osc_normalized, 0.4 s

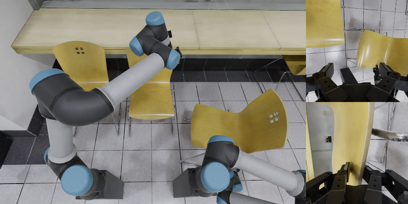R 244 -595 -296, 94 -6 -34, -34 1 -94, 20. L 580 -137 305, 0 -34 -94, -2 -94 34, 85. Camera -81 -11 988, 51 -3 -86, -2 -100 2

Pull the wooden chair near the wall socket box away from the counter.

[-0.195, 0.033, 0.000, 0.000, 0.000, 0.000, 0.92, 0.000, 0.000, 0.000, 0.000, 0.000, 0.000, -1.00]
